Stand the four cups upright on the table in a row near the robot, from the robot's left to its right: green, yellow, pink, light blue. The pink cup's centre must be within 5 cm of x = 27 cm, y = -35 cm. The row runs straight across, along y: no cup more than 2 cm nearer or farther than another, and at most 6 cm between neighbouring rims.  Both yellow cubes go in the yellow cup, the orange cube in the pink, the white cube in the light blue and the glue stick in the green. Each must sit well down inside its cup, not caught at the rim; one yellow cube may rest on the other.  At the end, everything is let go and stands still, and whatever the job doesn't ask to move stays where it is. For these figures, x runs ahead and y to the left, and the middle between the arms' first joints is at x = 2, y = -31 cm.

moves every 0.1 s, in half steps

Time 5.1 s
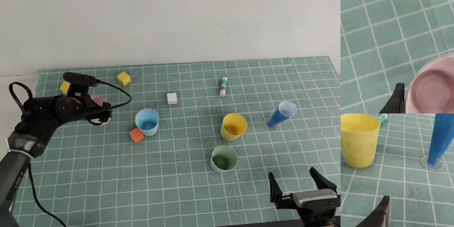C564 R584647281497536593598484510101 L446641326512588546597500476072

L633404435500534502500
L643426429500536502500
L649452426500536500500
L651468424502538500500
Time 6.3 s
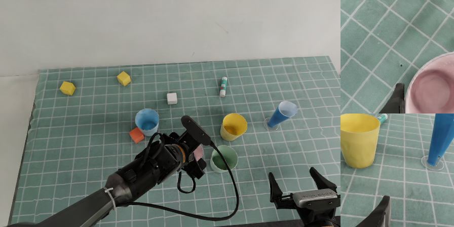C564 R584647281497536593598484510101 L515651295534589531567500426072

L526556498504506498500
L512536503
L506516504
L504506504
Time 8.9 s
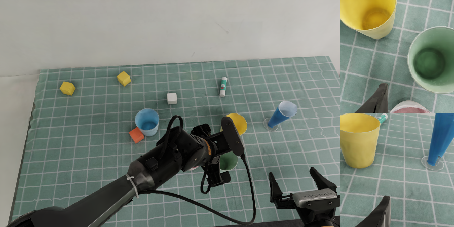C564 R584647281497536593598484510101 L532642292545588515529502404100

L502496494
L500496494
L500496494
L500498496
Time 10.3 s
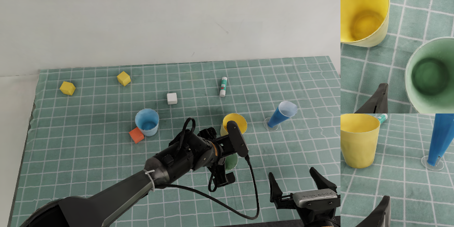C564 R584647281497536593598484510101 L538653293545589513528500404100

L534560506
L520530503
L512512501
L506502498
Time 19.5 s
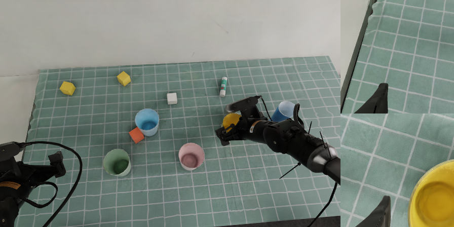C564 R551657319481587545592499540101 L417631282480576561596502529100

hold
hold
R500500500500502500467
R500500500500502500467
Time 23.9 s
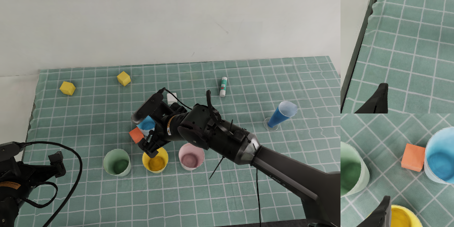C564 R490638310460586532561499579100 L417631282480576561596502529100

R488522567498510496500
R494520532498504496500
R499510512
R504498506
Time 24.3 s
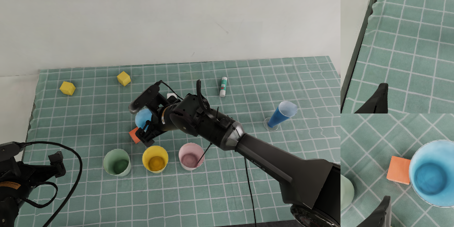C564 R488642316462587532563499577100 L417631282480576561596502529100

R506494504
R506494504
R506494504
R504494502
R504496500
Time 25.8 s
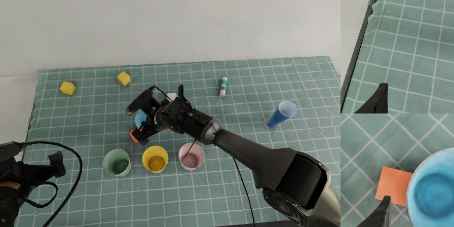C564 R483657321465588531564499577100 L417631282480576561596502529100

R487506511504500504500
R492498505
R492498505
R492498503
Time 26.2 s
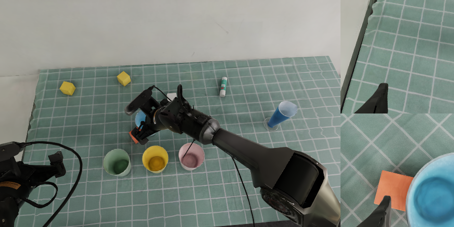C564 R483657322464588531564499577100 L417631282480576561596502529100

R492498503
R494500504
R496500502
hold
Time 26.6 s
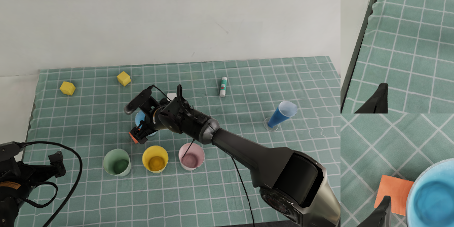C564 R482657322463587532564499577100 L417631282480576561596502529100

hold
hold
R500500498500500500468
R500500498500500500468
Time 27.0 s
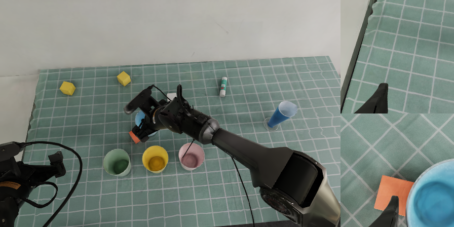C564 R482657322463587532564499577080 L417631282480576561596502529100

R500500498500500500481
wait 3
R516484507500500500506
R529466516
R578456529500506500500
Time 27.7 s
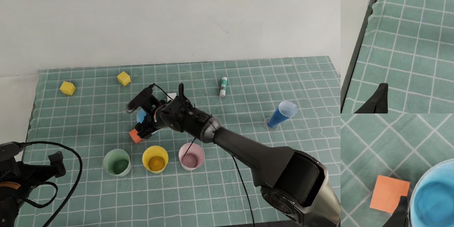C564 R484656324463587532564498577073 L417631282480576561596502529100

R622448538500510500500
R659460526498514500500
R674476509498516500500
R672490475500518500500
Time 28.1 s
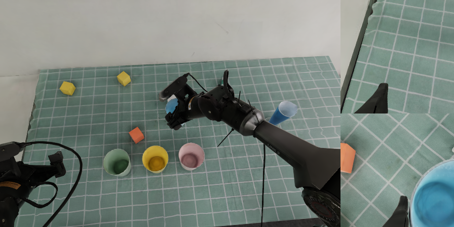C564 R509650327467588534570499571073 L417631282480576561596502529100

R664494451500520502500
R648494420502520502500
R637494399502518502500
R608502379502516502500
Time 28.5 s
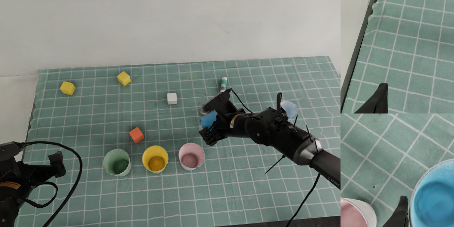C564 R534650313471588538577498564073 L417631282480576561596502529100

R587508367500516502500
R555528395500514502500
R535544430502510500500
R516542467
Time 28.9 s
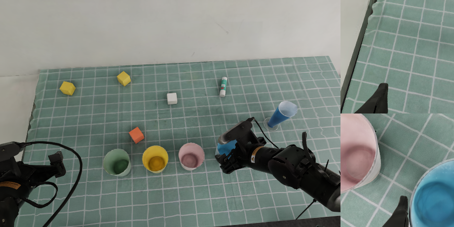C564 R544655297474588539582499557073 L417631282480576561596502529100

R507532488
R500516498
R498506498
R500506496
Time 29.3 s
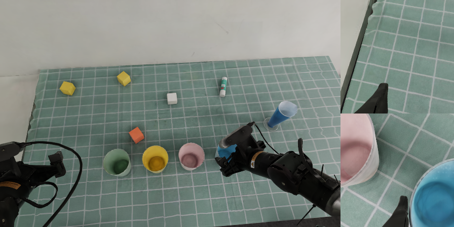C564 R544657297473587541582499557073 L417631282480576561596502529100

R502506496
R502506496
R502504496
R500504496
R500504498
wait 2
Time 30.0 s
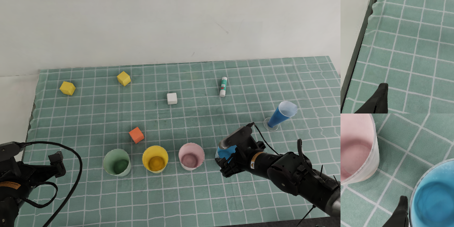C564 R544657296473587541582498557073 L417631282480576561596502529100

hold
R500502498498500500520
R500502498498500500520
R500502498498500500511
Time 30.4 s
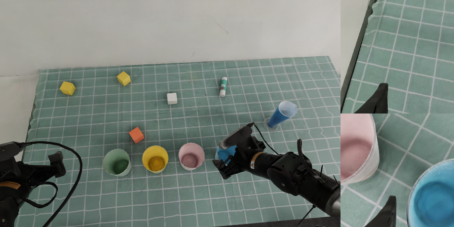C564 R544657296473587541582498557092 L417631282480576561596502529100

hold
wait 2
R507474490
R513448481
R498426496500506502500
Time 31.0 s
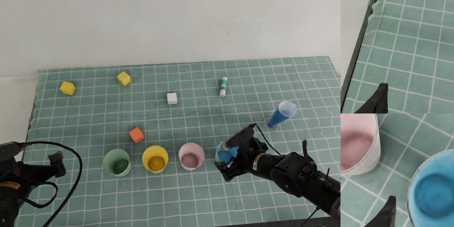C564 R545654294474588539582499557092 L417631282480576561596502529100

R479412517504512502500
R442430562504524504500
R417452597504530502500
R398480620502538500466
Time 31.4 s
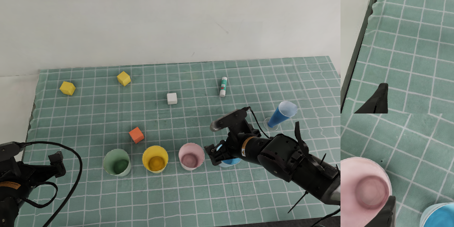C564 R535645305477588543588500547085 L417631282480576561596502529100

R391496627502542500466
R391502631502544500480
R393502631504544502500
R397502628504540502500
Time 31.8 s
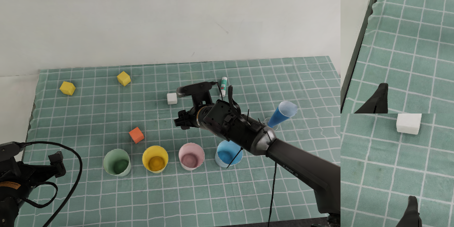C564 R516647326488588546597500526059 L417631282480576561596502529100

R404504622504536500500
R432514596502526500500
R457524571502518498500
R483516539502510498500
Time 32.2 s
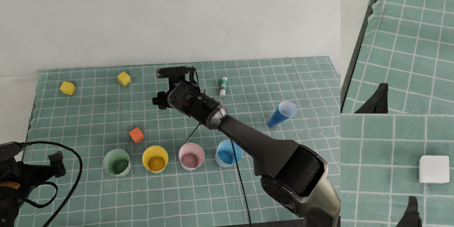C564 R504653341494588547599500513059 L417631282480576561596502529100

R497500522502506498500
R503488510
R503482508
R504484506
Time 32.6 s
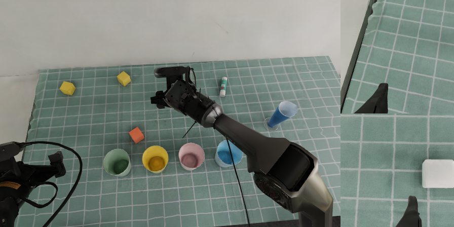C564 R503654342495588547599499512059 L417631282480576561596502529100

R504484506
R504488506
R504490504
R502494502
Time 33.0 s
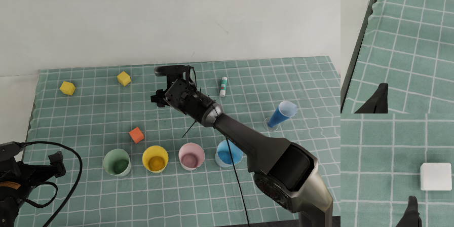C564 R503653343496588548599499512059 L417631282480576561596502529100

R502496500
R500496500
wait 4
R497516512
R497536522502502502500
R496560534
R495580546
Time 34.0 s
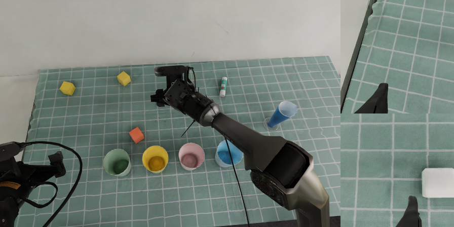C564 R503657346496587549599499510059 L417631282480576561596502529100

R495574542
R496556534
R497530520
R497514514
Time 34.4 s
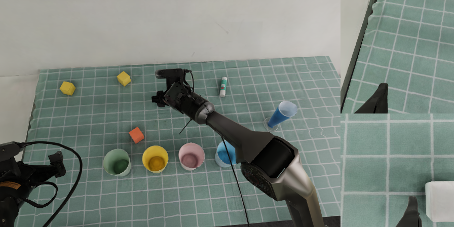C564 R503665349496588548600499510059 L417631282480576561596502529100

R497508510
R497508508
R497510508
R500510506
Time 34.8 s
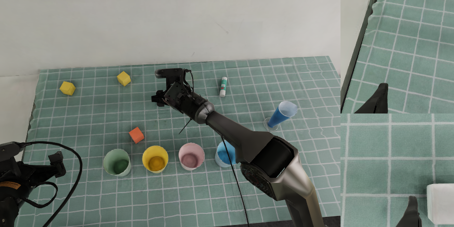C564 R503665350496587549599499510059 L417631282480576561596502529100

R500508506
R500506502
R500504500
hold
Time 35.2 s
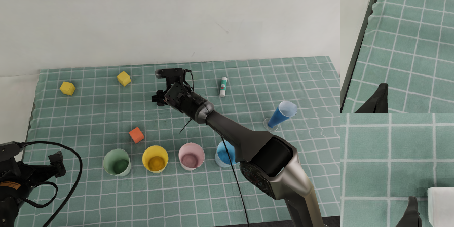C564 R502666350495587549599500510059 L417631282480576561596502529100

hold
hold
R500502500500500500469
R500502500500500500469
R500502500500500500482
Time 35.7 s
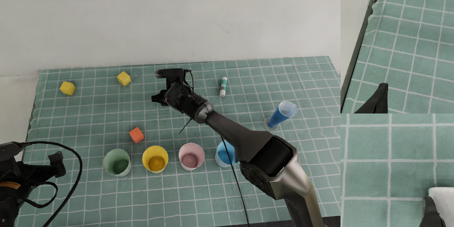C564 R502666351495587549599500510034 L417631282480576561596502529100

R500502498498500498494
R500500498498500498494
R502500498498500500494
R506480494498500498504
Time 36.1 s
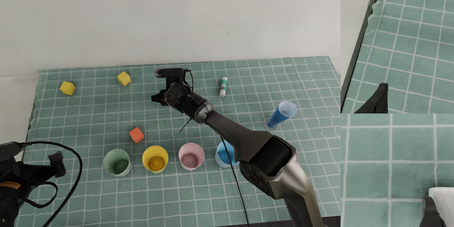C564 R502666351495587549599500510034 L417631282480576561596502529100

R509458491
R535436456492494497500
R555416423488490499500
R577416393484484499500
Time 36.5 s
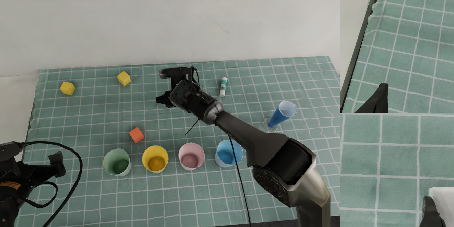C564 R508658343496589545599498514034 L417631282480576561596502529100

R592430376478480497500
R601446366474476494500
R601452362472474494500
R601452360474474494500
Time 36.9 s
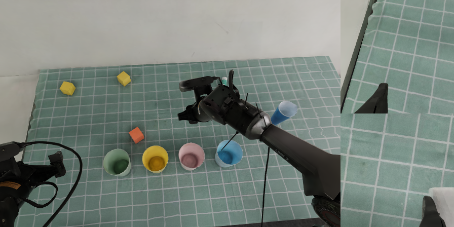C564 R524648323494594532596497527034 L417631282480576561596502529100

R602452358474476494500
R597454364476478494500
R593458368478482497500
R569484398484486497500
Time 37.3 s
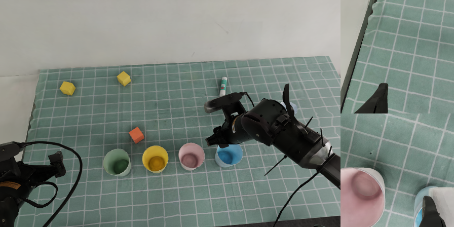C564 R540640302494598521592497538034 L417631282480576561596502529100

R549506427488492499500
R523514459492496501500
R509508479
R501498490
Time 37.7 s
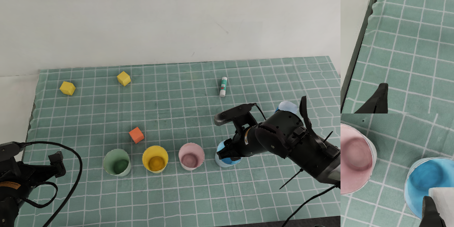C564 R545642296495598517591498541034 L417631282480576561596502529100

R498496494
R498496494
R498496494
R498498496
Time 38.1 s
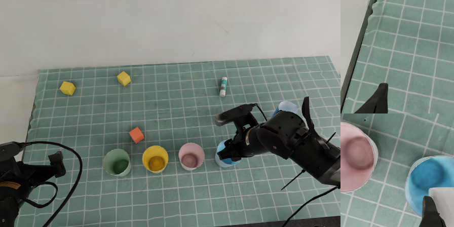C564 R545642295494598517591499541034 L417631282480576561596502529100

hold
hold
hold
hold
R500524504502500498500
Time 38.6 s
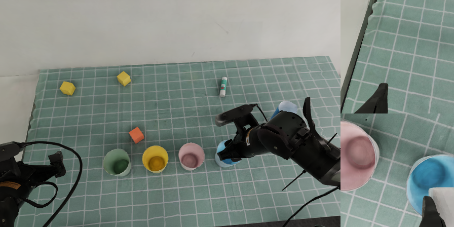C564 R545642295493598516591499541034 L417631282480576561596502529100

R500550506
R497574510
R495588512498500498500
R497576510
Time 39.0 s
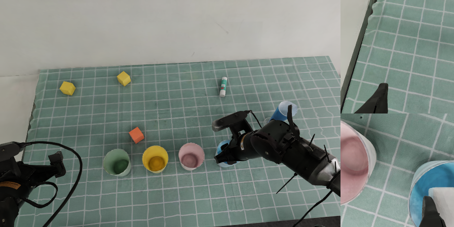C564 R544652296493598517591500541034 L417631282480576561596502529100

R499560508
R500534506
R500520504
R502512502
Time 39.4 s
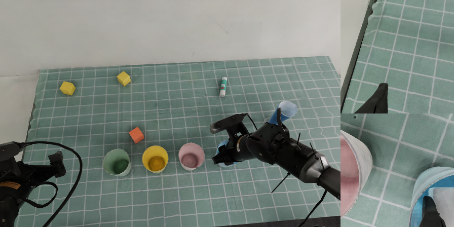C564 R544657297493598517591500541034 L417631282480576561596502529100

R502510502
R502510500
R502510500
R502508500
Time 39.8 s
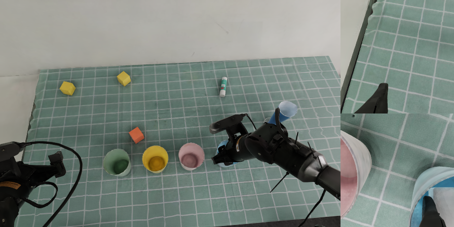C564 R544658296493598516591500541034 L417631282480576561596502529100

R502504502
hold
hold
hold
hold
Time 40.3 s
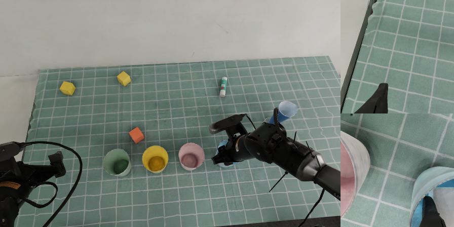C564 R544658296494599516591499541034 L417631282480576561596502529100

R500498500500500498514
R500498500500500500505
hold
hold
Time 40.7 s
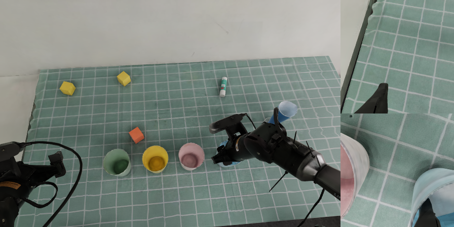C564 R544658297494598516591499541039 L417631282480576561596502529100

hold
hold
hold
R500474496
R500450494502504502500
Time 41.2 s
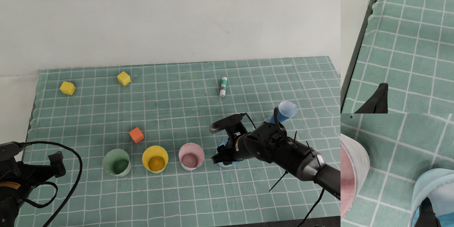C564 R544657297494598516591499541039 L417631282480576561596502529100

R501420512510512503500
R500402532518520505500
R502412566526528506500
R502430590532534506500
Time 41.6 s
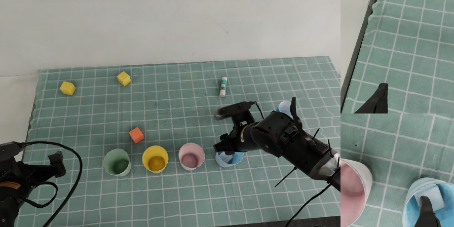C564 R544644303494597525595498530039 L417631282480576561596502529100

R505456607536538506507
R504476619538542506507
R504494625540542507500
R502502626542542507500
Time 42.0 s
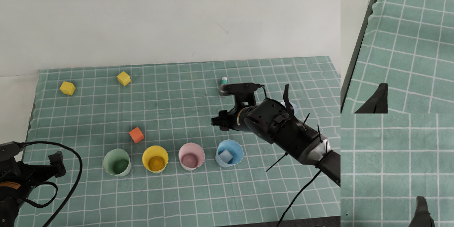C564 R546642320501590543600496507046 L417631282480576561596502529100

R504514623540540505500
R506524619540538505500
R509540611536532502500
R509550603532528502500
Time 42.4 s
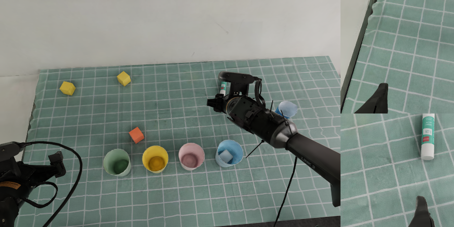C564 R548649338512580558599497485046 L417631282480576561596502529100

R508550585522518503500
R505546571514508503500
R501522544508502503500
R498504526
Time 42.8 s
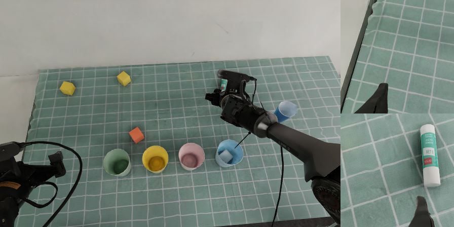C564 R549658347515577562598498478046 L417631282480576561596502529100

R495492514
R495488510
R497490508
R497490508
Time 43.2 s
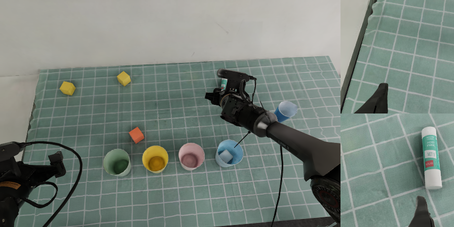C564 R549657348515577563598499478046 L417631282480576561596502529100

R498492506
R498494504
R498496502
hold
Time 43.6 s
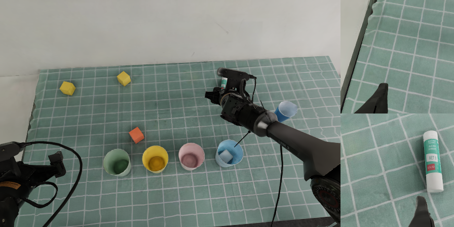C564 R549657349514576563598499478046 L417631282480576561596502529100

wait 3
R503516516
R504532532
R509552549
R512564555
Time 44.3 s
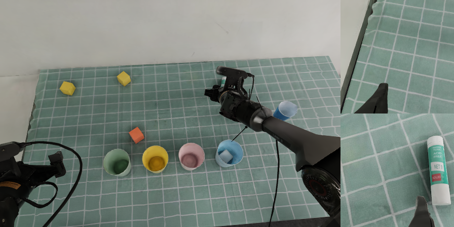C564 R549662354514576564598500478046 L417631282480576561596502529100

R509556547
R508542535
R503522518
R501508508
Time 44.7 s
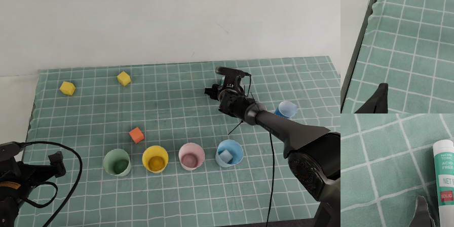C564 R551668359514576563598499479046 L417631282480576561596502529100

hold
hold
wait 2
R500502500500500500467
R500502500500500500467
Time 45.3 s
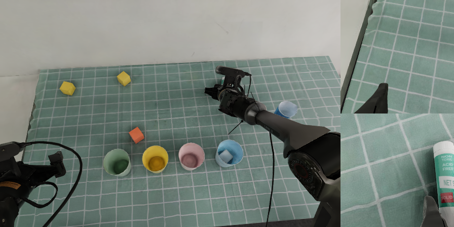C564 R551668359514576564598500479026 L417631282480576561596502529100

R500502500500500500481
R500502500500500500494
R500502500500500500494
R500502498500500500494
R496480496500500502504
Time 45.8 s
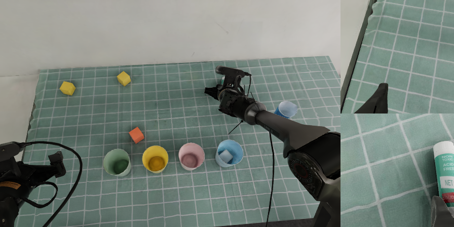C564 R551668360514576564598500478019 L417631282480576561596502529100

R493458491498500504500
R460436461493500516500
R428414435490502525500
R396416407484502537500
